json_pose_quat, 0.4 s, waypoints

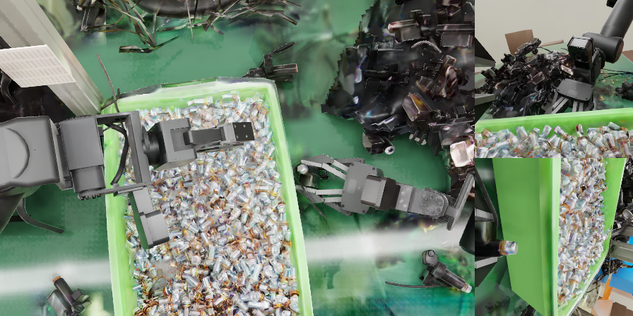R 323 -121 42, 45 79 -42, 89 -38 24, 39. L 364 -5 208, 10 -93 -34, 14 35 -93, 30. Camera 159 29 860, 25 -4 -97, -16 -99 0
{"right": {"position": [0.323, -0.121, 0.042], "rotation": [0.206, -0.665, -0.516, -0.499], "gripper": 0.039}, "left": {"position": [0.364, -0.005, 0.208], "rotation": [0.079, 0.028, 0.819, -0.568], "gripper": 0.030}}

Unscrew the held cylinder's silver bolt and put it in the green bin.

{"right": {"position": [0.321, -0.129, 0.066], "rotation": [0.190, -0.669, -0.530, -0.486], "gripper": 0.000}, "left": {"position": [0.363, -0.005, 0.208]}}
